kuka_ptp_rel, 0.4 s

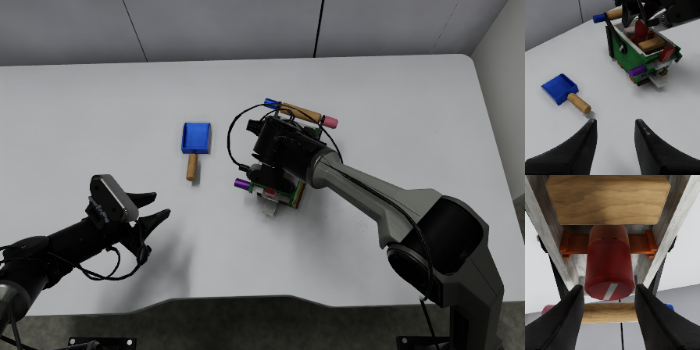R joints 43 119 -91 -37 56 -100, 407 -49 123, 47 -16 -87, 35 94 1, 44. L joints 11 71 -20 91 -44 -49, 256 193 150, 55 -64 -53, -76 -65 0, 34. Camera 9 2 853, 40 0 -92, -1 -100 -1

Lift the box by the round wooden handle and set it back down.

R: PTP_REL {A1 -0.09, A2 -2.05, A3 -6.60, A4 3.03, A5 7.05, A6 -5.01}
R: GRIP(48.6)
L: GRIP(33.9)
